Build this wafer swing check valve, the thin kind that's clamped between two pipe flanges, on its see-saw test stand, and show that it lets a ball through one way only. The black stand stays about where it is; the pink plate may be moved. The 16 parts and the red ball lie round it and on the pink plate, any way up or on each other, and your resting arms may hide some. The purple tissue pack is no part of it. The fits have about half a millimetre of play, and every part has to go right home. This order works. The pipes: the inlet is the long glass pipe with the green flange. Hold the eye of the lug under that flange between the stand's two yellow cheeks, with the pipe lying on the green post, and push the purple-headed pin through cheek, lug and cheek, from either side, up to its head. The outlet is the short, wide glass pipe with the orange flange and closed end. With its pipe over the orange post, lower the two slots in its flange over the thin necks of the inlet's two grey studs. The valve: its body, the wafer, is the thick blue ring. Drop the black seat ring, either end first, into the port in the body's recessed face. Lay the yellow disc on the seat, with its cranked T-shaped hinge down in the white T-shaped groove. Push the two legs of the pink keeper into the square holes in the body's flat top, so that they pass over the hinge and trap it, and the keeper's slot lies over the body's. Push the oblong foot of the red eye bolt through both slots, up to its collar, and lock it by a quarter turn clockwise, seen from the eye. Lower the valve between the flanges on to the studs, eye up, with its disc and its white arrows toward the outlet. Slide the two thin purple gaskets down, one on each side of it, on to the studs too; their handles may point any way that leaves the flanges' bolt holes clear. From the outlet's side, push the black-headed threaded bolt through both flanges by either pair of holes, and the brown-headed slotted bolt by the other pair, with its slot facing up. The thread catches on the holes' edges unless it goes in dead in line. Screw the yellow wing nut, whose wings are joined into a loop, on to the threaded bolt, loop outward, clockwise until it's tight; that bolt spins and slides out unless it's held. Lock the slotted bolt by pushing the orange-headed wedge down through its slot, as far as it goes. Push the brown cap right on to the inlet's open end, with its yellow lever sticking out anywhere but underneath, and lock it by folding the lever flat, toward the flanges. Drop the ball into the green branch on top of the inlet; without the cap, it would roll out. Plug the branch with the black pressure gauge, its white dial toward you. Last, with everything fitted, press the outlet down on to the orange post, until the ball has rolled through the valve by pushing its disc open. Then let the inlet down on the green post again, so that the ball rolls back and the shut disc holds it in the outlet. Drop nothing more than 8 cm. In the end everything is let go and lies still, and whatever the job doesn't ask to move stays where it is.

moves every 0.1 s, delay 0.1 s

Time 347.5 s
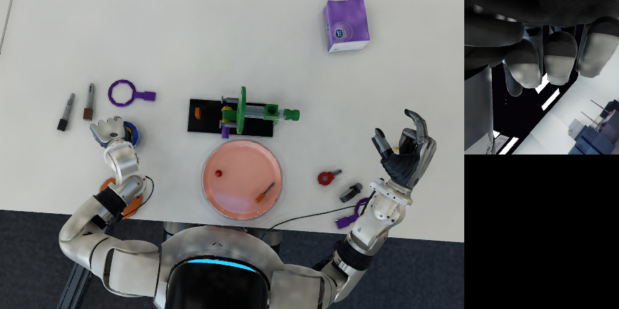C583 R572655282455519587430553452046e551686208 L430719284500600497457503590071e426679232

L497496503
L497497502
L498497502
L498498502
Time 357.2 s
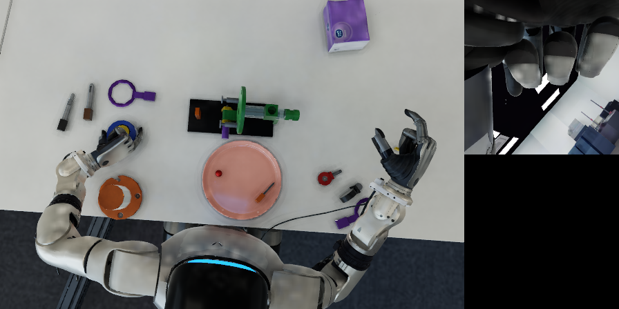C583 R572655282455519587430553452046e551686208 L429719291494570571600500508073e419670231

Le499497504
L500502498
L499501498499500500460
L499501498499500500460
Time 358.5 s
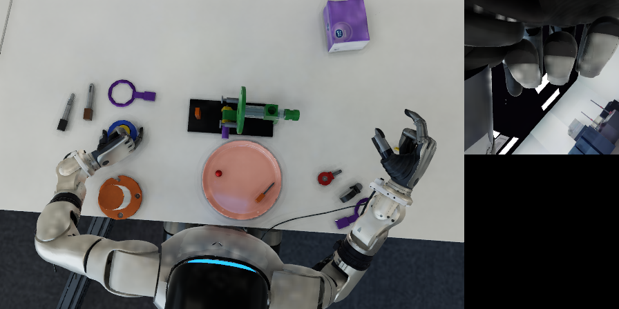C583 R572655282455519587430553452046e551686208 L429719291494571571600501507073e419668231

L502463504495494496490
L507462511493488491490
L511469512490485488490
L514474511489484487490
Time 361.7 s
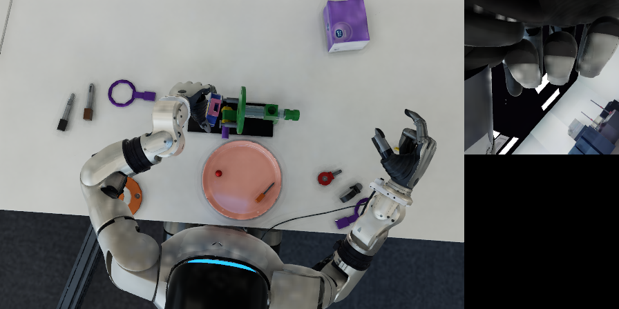C583 R572655282455519587430553452046e551686208 L487696296552579467511532594073e440667260

L519494506497492495490
L516495505499494496490
L513496505500496496490
L512496505501497497490
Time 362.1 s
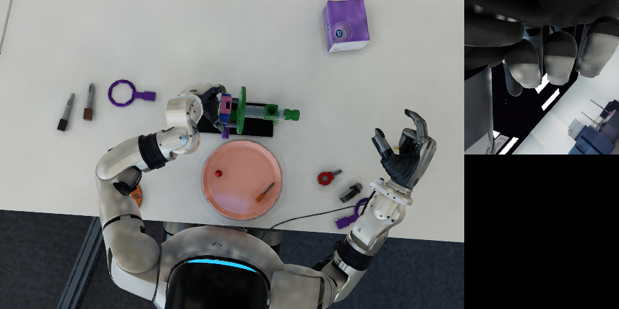C583 R572655282455519587430553452046e551686208 L492697296558574467505538592073e446669263

L511496505502498497490
L511496504502498497490
L511495504502498497490
L510495504502498497490
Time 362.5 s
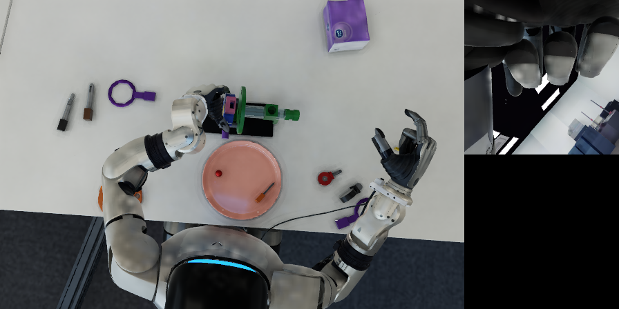C583 R572655282455519587430553452046e551686208 L495699296560573467503540592072e448670263

L508493504502499497490
L506492504503499497490
L505491504503500498490
L506490504503500497490
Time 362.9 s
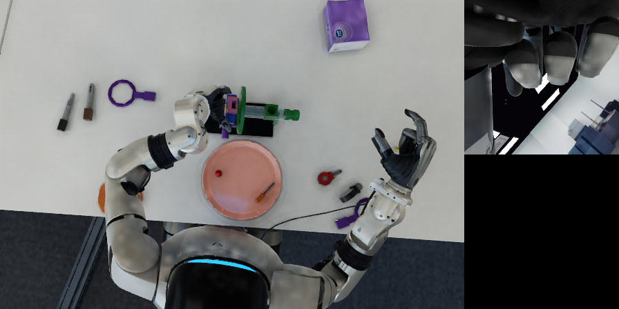C583 R572655282455519587430553452046e551686208 L496700296561572467501541591072e449671263

L506490504503500498490
L506490504503500498490
L504491504503500498490
L502494503
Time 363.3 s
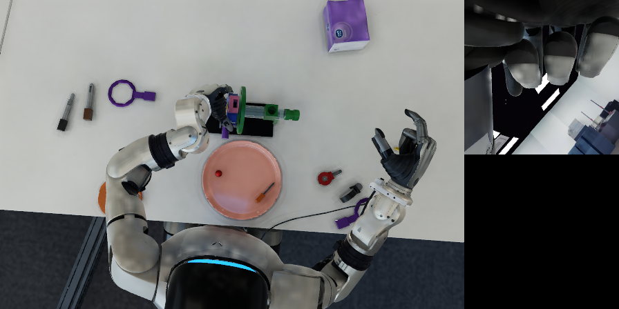C583 R572655282455519587430553452046e551686208 L497699297562572468502540592072e450670263

L502496502
L501498501
hold
hold
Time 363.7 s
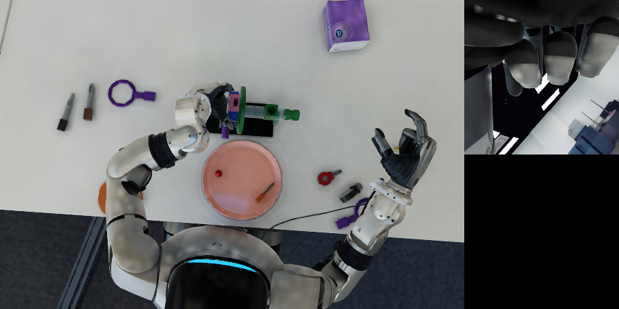C583 R572655282455519587430553452046e551686208 L497698297562572469502538592072e450670263

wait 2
L501502500
L501504500498500499490
L501505500
L500507500
L500507498
L500507498
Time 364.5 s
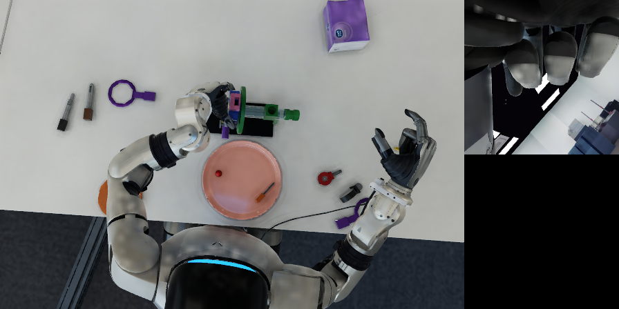C583 R572655282455519587430553452046e551686208 L497699298563571469503538592072e451671263

L499507498
L499508498
L499509498
L499510498
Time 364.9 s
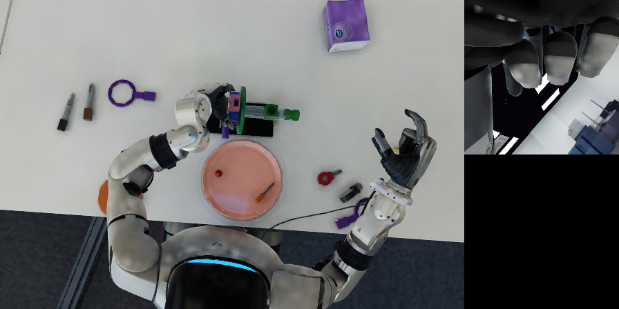C583 R572655282455519587430553452046e551686208 L497700298563571469503539592072e451672262

L499509499
L500506499
L500504498
L500503498
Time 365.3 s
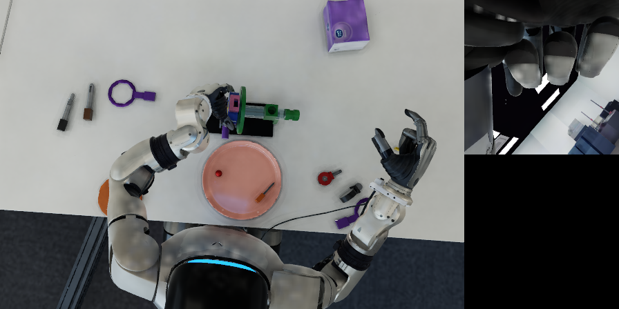C583 R572655282455519587430553452046e551686208 L497702298563571469503538592072e451673262

L500503498
L500503498
L500503498
L500502498
L500501498
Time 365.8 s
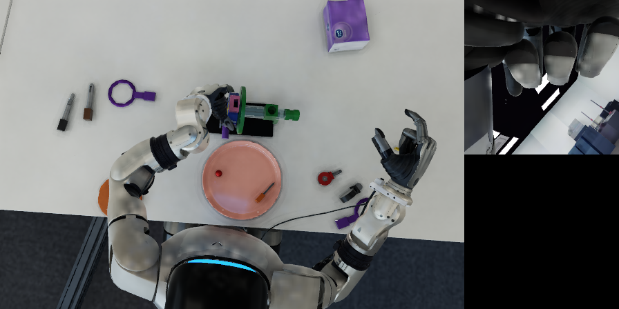C583 R572655282455519587430553452046e551686208 L497702298563571468502539592072e451673262

hold
hold
L500501499499500500514
L500501499499500500511
L500501499499500500510
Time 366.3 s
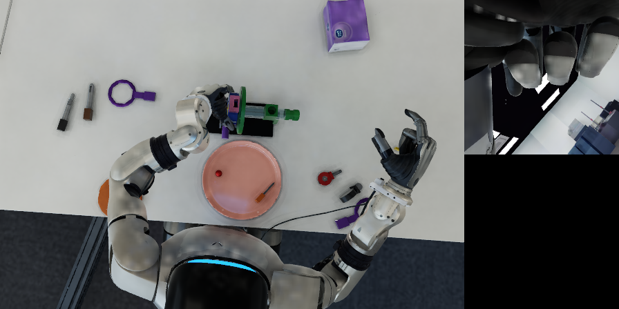C583 R572655282455519587430553452046e551686208 L497702297563570468503540592075e451673262

hold
hold
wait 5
L492491504
L484482507
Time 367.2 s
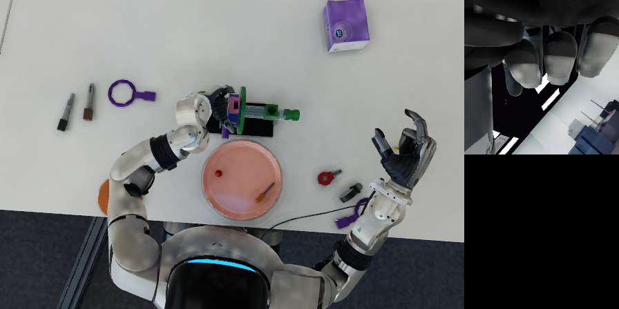C583 R572655282455519587430553452046e551686208 L497703297563570467502540591079e450672262

L473471496504505502500
L468465483507509502500
L467469474509512503500
L471477472508513503500
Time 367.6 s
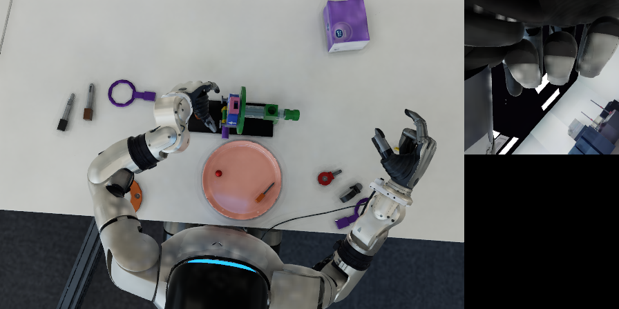C583 R572655282455519587430553452046e551686208 L484693294558575468507535593079e439667259

L473481474508512503500
L472484475508512502496
L471486475508512502500
L470486476510513502500
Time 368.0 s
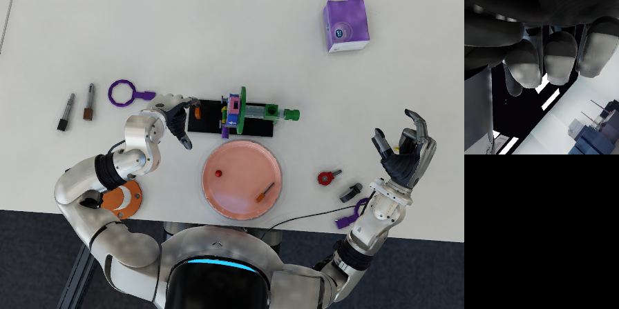C583 R572655282455519587430553452046e551686208 L474690286551579466516530594078e427664251

L471487477511513503500
L471489478511513503500
L471490479512513503500
L471492480512514502492
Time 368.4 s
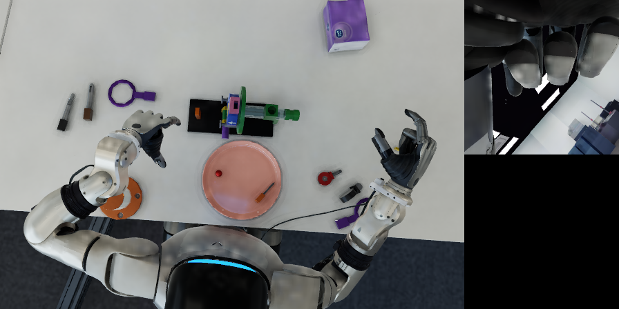C583 R572655282455519587430553452046e551686208 L461689275542584466529524593077e417661232

L471492481513514502492
L470493483514514503500
L468497483514513504500
L466502483513512505500
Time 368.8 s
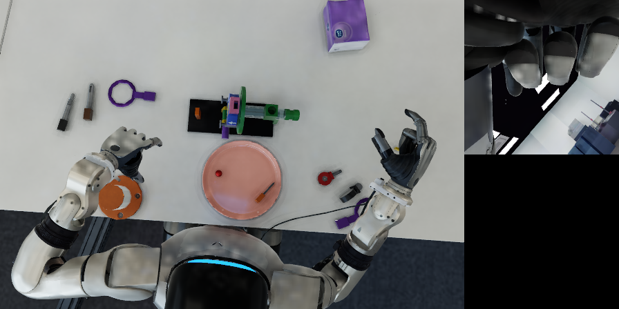C583 R572655282455519587430553452046e551686208 L452690267537587469541515590069e415660216

L466507480511512506500
L467512479509512506500
L468515477508512505500
L470516478506511504500
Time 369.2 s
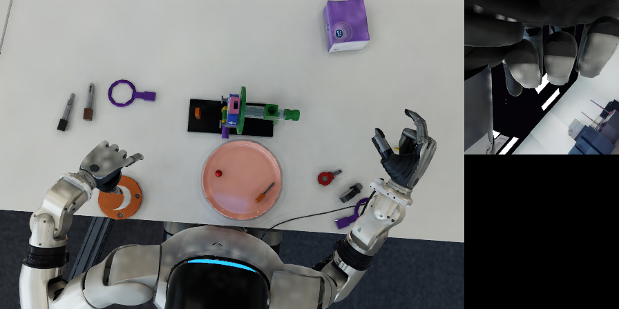C583 R572655282455519587430553452046e551686208 L441693261528593477552506585069e418663204

L478512482504507503500
L483512485503506503500
L485512487502504502500
L486513487501504502500
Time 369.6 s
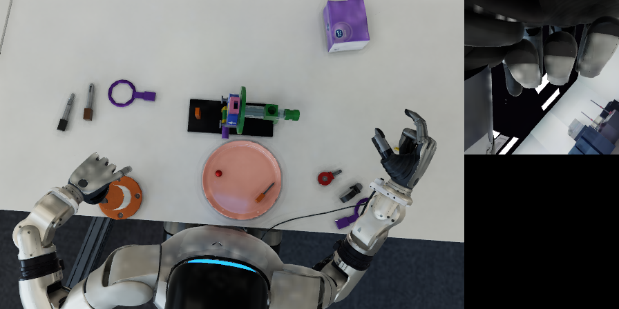C583 R572655282455519587430553452046e551686208 L433698256522596481560502580069e421665200

L488510489501503501500
L491508490501503501500
L492507492
L493506493500502500500
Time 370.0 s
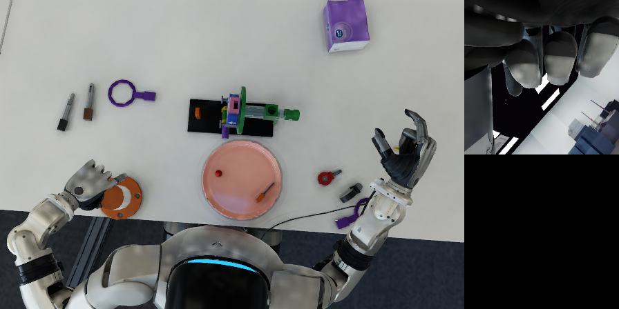C583 R572655282455519587430553452046e551686208 L430701253520596482563501578069e422667199

L493505493
L493505493500501500500
L494504493501501500500
L496502494
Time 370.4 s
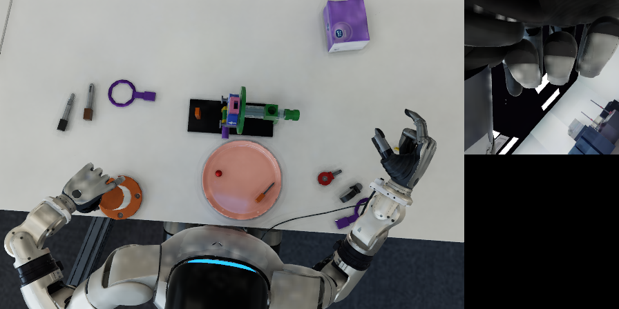C583 R572655282455519587430553452046e551686208 L428704252519597483565500576069e422668200

L497500495
L499499497
L499499497
L499499497
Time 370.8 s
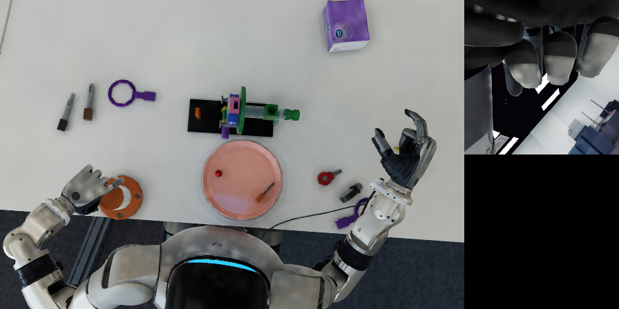C583 R572655282455519587430553452046e551686208 L427704251519597484565500576069e423668200

L499499498
L500499498
hold
hold
hold
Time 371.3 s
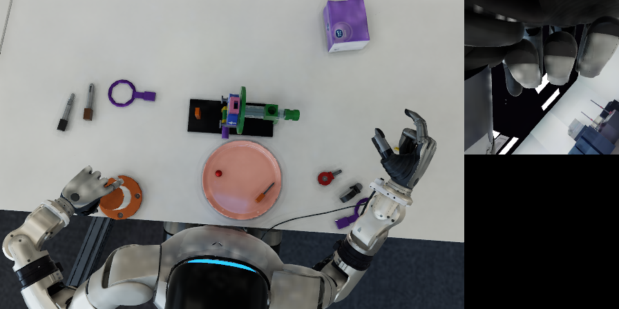C583 R572655282455519587430553452046e551686208 L427704251519597483565500576069e423668199

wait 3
L500505499
L501509498
L501511497499500501500
L502511497
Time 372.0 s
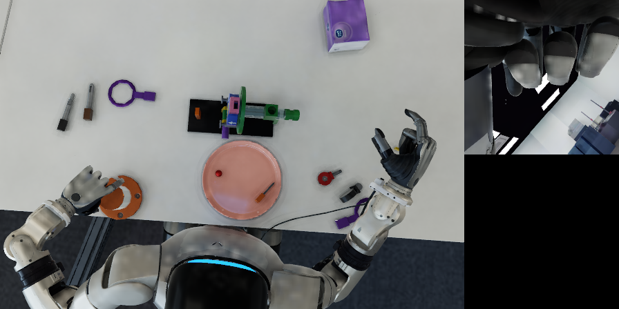C583 R572655282455519587430553452046e551686208 L427705251519597484565500576069e423669199

L502510497
L503510498
L503511497
L502510497
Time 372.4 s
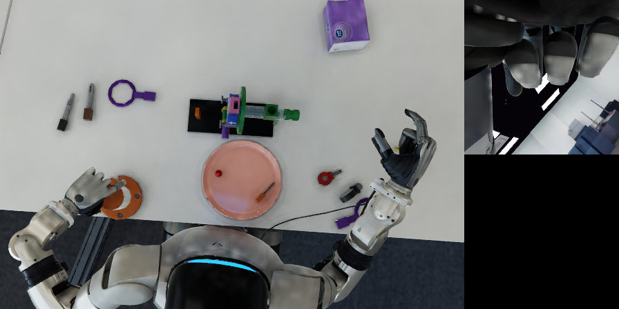C583 R572655282455519587430553452046e551686208 L428708250519597484564500576069e424671199

L502507497
L501504498
L502503499499501500460
L502503499499501500460
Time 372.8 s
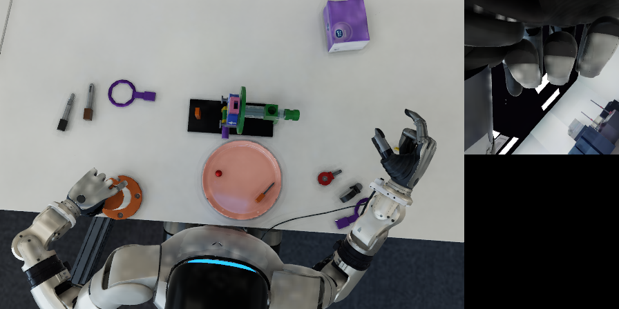C583 R572655282455519587430553452047e551686208 L428709250519597484565501576062e425672199

L501503499499501500460
L501503498499501500460
L501502499499500500460
L501502499
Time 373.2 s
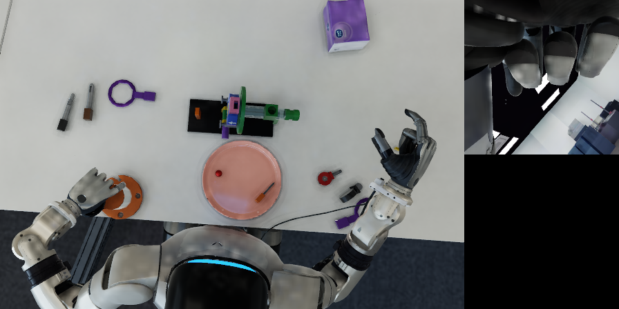C583 R572655282455519587430553452047e551686208 L428709250519597484565500576055e425671199

L501502499
L500502498
L500502498
L500502498
L500502498
L500502498
L500502498
L500502498
L500502498
L500502498
L500502498
L500502498
L501488499
L502474500499500499490
L512467510497498491490
L521467524498494484490
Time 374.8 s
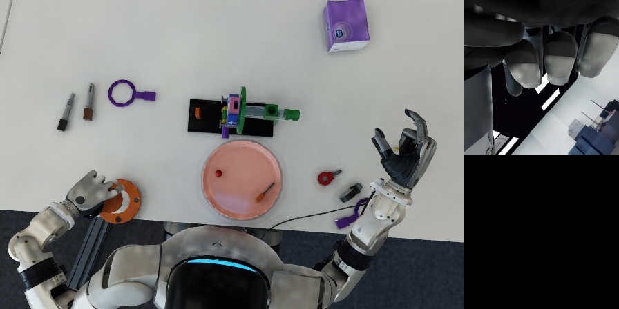C583 R572655282455519587430553452047e551686208 L428706249518596479565504576055e423668199

L528474529496492479490
L530480527494491477490
L529482528494491477490
L529483528494491477490
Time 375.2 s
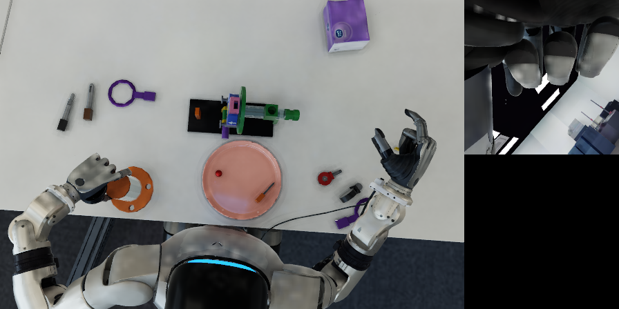C583 R572655282455519587430553452047e551686208 L436698257539589475559496581055e419662203

L528485527493492478490
L528486526492492478490
L527488526492492479490
L527489526492491479490
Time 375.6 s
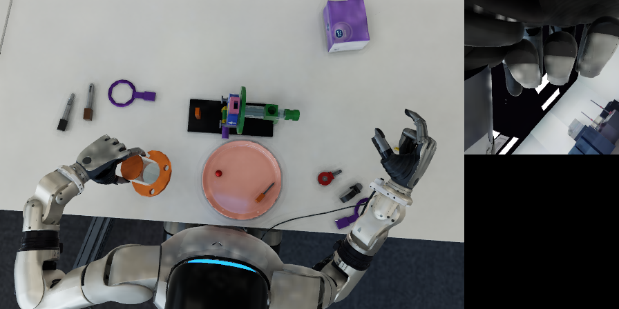C583 R572655282455519587430553452047e551686208 L446694266562574473549490587055e416662211

L527490525492492479490
L527491525492492479490
L527492525492492479490
L526494526492492479490
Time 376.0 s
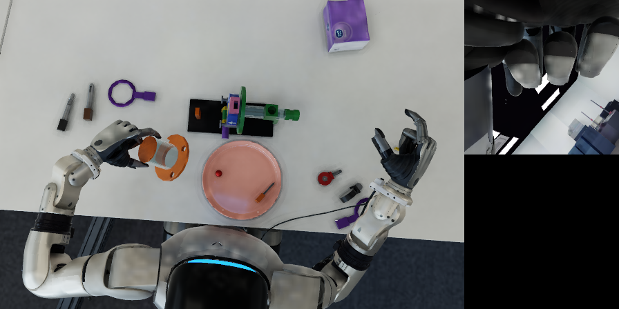C583 R572655282455519587430553452047e551686208 L456691275580554473538488592055e417666218

L525494526492492479490
L525495526492492479490
L525496526492492479490
L526496527493492480490
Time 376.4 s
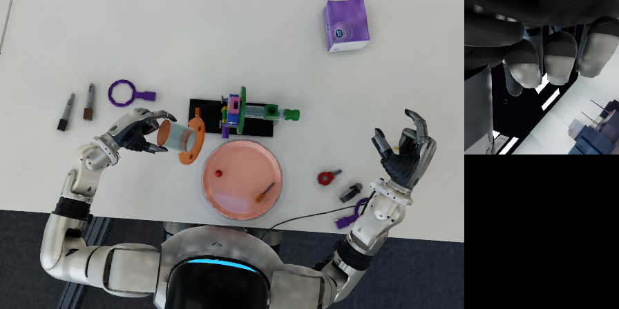C583 R572655282455519587430553452047e551686208 L465690283593530477527490596055e421673225

L526496527493492480490
L524497525493492481490
L516496518496495487490
L514497516497496489490
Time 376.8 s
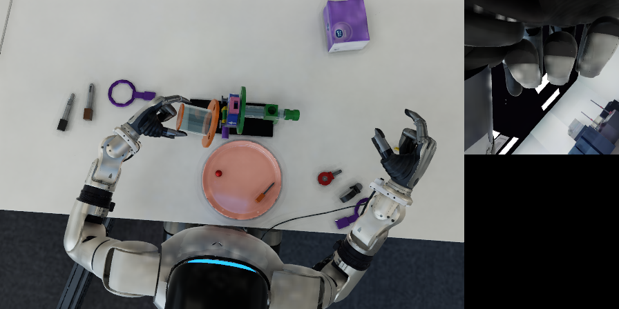C583 R572655282455519587430553452047e551686208 L474691291599506484516496599055e427681231

L513495515499496490490
L515495515499496489490
L511494513500497491490
L508493510501498494490
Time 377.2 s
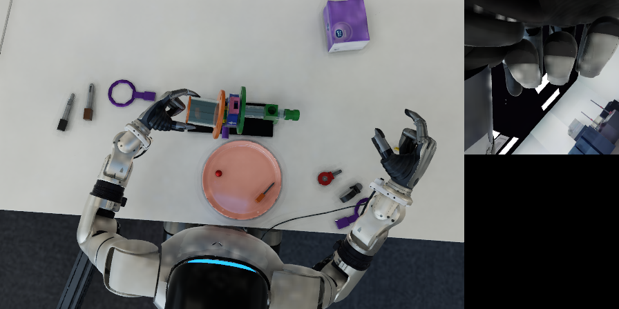C583 R572655282455519587430553452047e551686208 L478692295599494489511500599055e431684233

L506494508501499495490
L506495507502499495490
L507496508502499495490
L508497507502500495490
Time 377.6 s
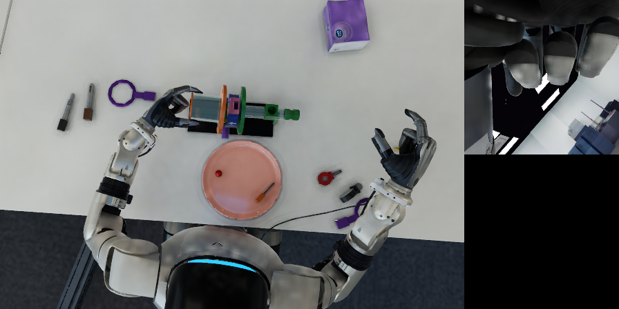C583 R572655282455519587430553452047e551686208 L480693297599489493508502600055e434685235

L508498506502500496490
L506497505502500497490
L504495504503500498490
L504494503503501499490
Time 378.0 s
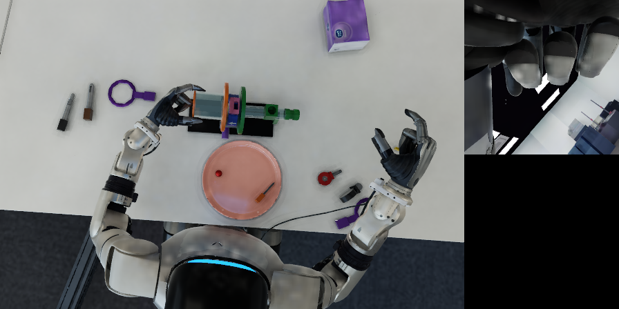C583 R572655282455519587430553452047e551686208 L481695299599484494506502600055e436687235

L503493502503501500490
L503492502503501500490
L503492502503501500490
L502493502503501500490
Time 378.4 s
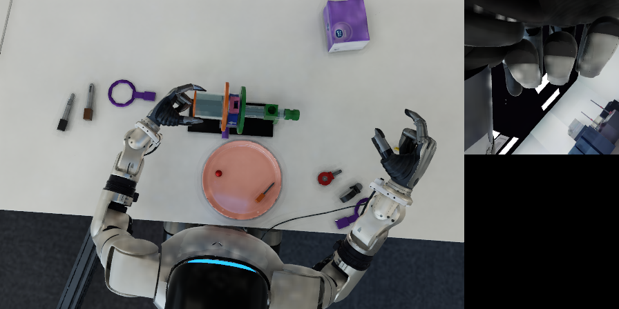C583 R572655282455519587430553452047e551686208 L482695299599484494506502600055e436687236

L502494501
L501496501
L501498500
L500499501
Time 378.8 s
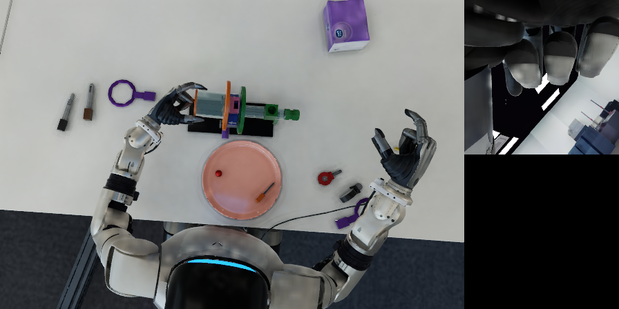C583 R572655282455519587430553452047e551686208 L482693299598484493507500600055e436687236

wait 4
L499504500
L499507500500499500490
L499509500
L500509499
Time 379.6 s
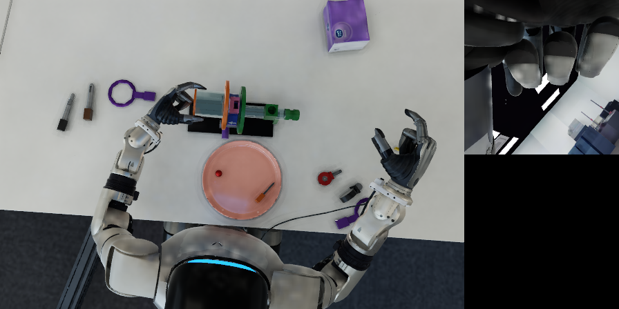C583 R572655282455519587430553452047e551686208 L482694300599484493507500600055e437687236

L499507499
L499504499
L498505500
L498506500
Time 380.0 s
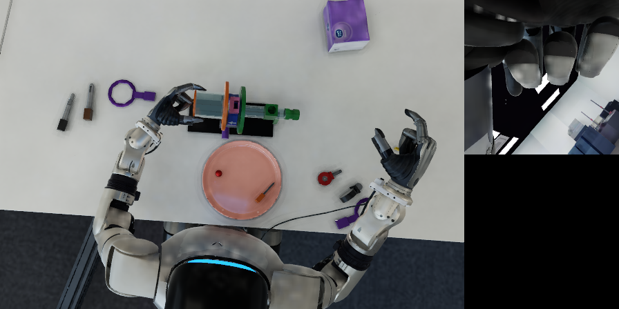C583 R572655282455519587430553452047e551686208 L481696299598484493507499600055e437687236

L498508500
L498509500
L498511500
L498511500
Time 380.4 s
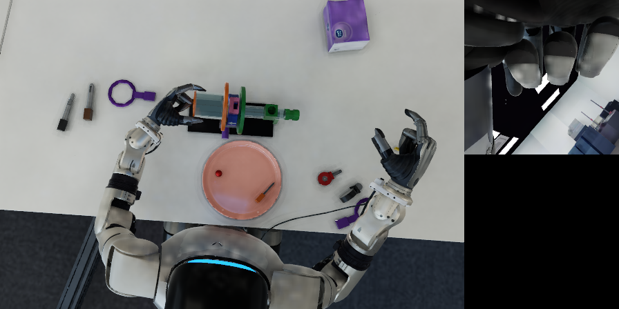C583 R572655282455519587430553452047e551686208 L481697299598483493507498600055e438687237

L499512500
L499512500
L499510500
L499506500
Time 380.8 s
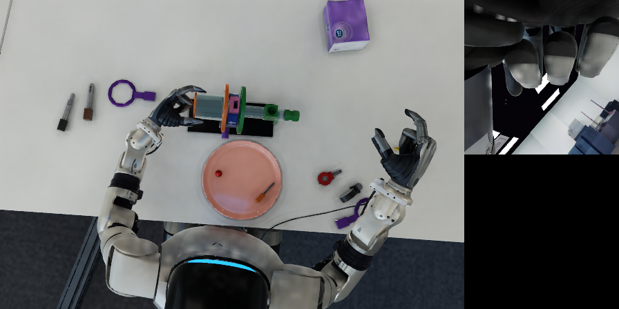C583 R572655282455519587430553452047e551686208 L481700299598484493507499600055e439688237

L499503500
L500502500
L500502500
L500502500
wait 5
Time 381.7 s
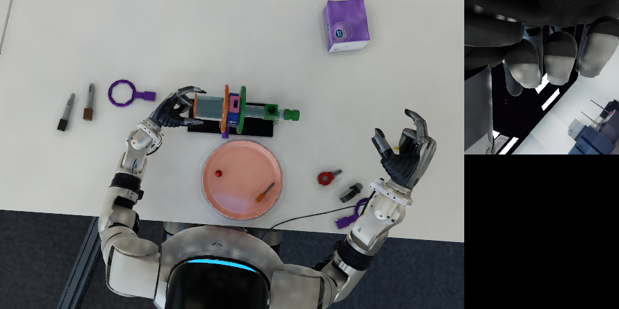C583 R572655282455519587430553452047e551686208 L481701299599484493507500600055e439688237

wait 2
L500500500500500500514
L500500500500500500514
L500500500500500500512
hold
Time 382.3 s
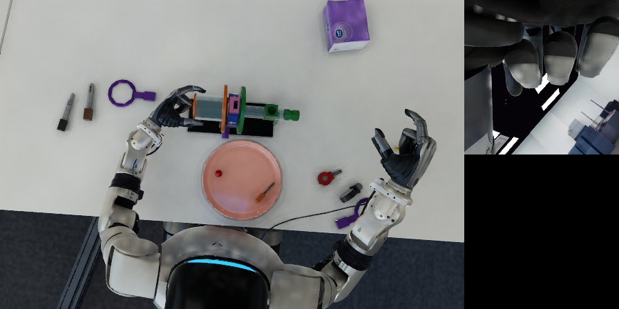C583 R572655282455519587430553452047e551686208 L481701300599484494506499600062e439688237

hold
hold
hold
hold
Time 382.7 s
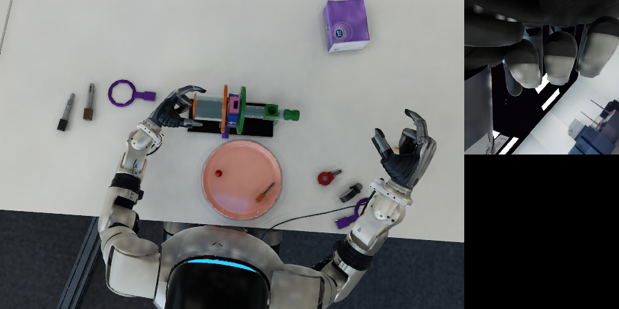C583 R572655282455519587430553452047e551686207 L481701300599484494506500600062e439688237

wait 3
R497513495494497496500 L488501500
R494526491488494491500 L475503501500499500500
R492534488484492488500 L466492502504492502500
R492534488484492486500 L466479502508486504500
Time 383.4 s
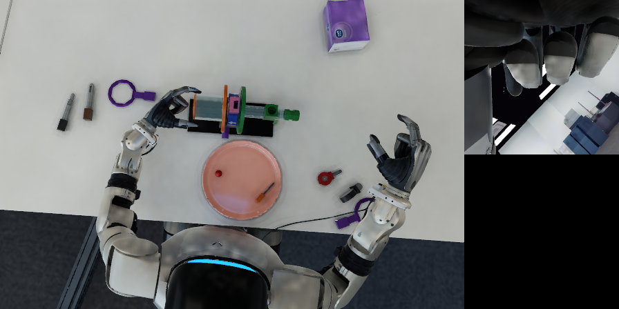C583 R570661280453529583434551445047e551686204 L476702299599485494506499600062e438687237

R494523492489495491500 L478478502507489503500
R494524492489495491500 L481474504508488503500
R494529491486494490500 L476472504509485504500
R496524492489495491500 L480478502507488504500
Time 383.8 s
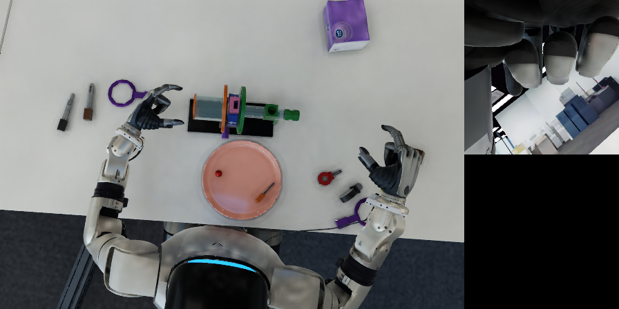C583 R568670277452547574445549433047e551683198 L468695299599490507492491599062e433685231

R495524492489494491500 L480475503508488504500
R494529490487494490500 L476473503509485505500
R496524492489495492500 L479478502507488504500
R495525491488495491500 L479476502508487505500
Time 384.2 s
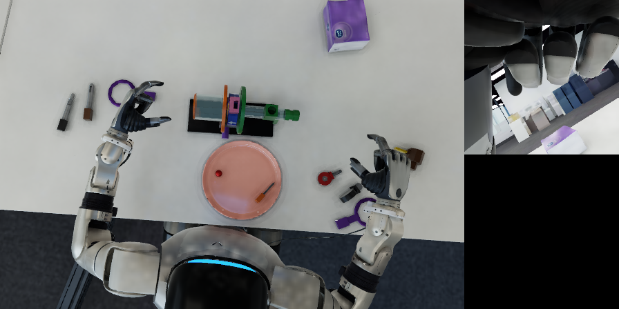C583 R565679274453562562455544422047e552681194 L461688299598494520479482596062e428683226

R495529490486494489500 L474474503509485506500
R496524491489495491500 L478479502508488505500
R496526491488495491500 L478476502509487505500
R495530489486495490500 L474474502509485506500
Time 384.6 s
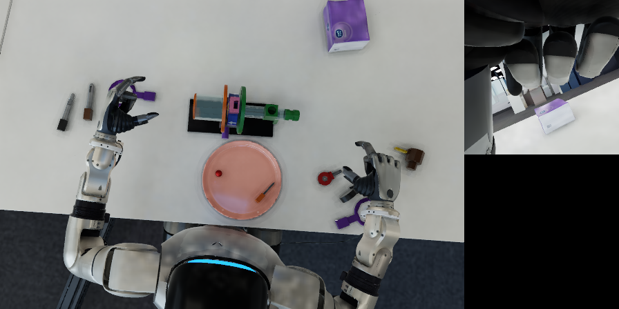C583 R563688272456575550465537414047e553679192 L455680300594496533467472590063e426681223

R497525490489496492500 L478479501507488506500
R497526490488495491496 L476477502508487506500
R496530489486494490500 L473474501509484506500
R497525491489496492500 L478479501507487506500
